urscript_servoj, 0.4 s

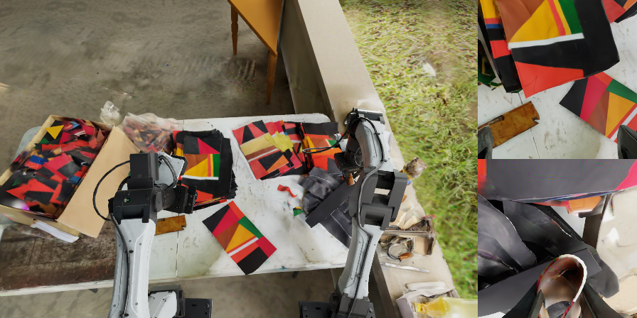R joints -8 132 121 -87 7 -16, 412 -306 93, -14 -10 -99, 16 -98 8, 24. L joints 5 61 69 -65 15 14, 257 211 246, 54 -21 -81, -24 -97 8, 85. Camera -122 45 970, 56 1 -83, 2 -100 0
servoj([-0.1372, 2.3005, 2.1203, -1.5135, 0.1186, -0.2834]) # right
rq_move(193) # right
servoj([0.0954, 1.0686, 1.2065, -1.1418, 0.2633, 0.2418]) # left
rq_move(34) # left

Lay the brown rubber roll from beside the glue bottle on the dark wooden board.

servoj([0.0084, 2.1374, 1.9542, -1.5241, 0.0265, 0.1345]) # right
rq_move(207) # right
servoj([0.0108, 0.9541, 1.0140, -0.9203, 0.3639, 0.2605]) # left
rq_move(58) # left
